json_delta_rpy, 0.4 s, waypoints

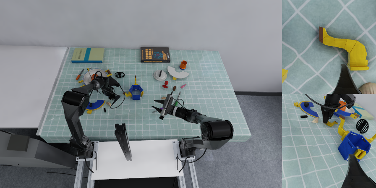R 231 -111 155, 51 80 -30, 84 -39 38, 31. L 358 193 33, 11 -5 -99, -69 -72 -4, 43. Camera -194 -8 968, 52 -2 -85, -1 -100 2

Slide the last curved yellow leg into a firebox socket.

{"right": {"position": {"x": 0.2, "y": -0.1, "z": 0.0}}, "left": {"position": {"x": 3.8, "y": -0.9, "z": -15.5}, "rotation": {"roll": -0.2, "pitch": -0.3, "yaw": 1.0}, "grip": 0.43}}
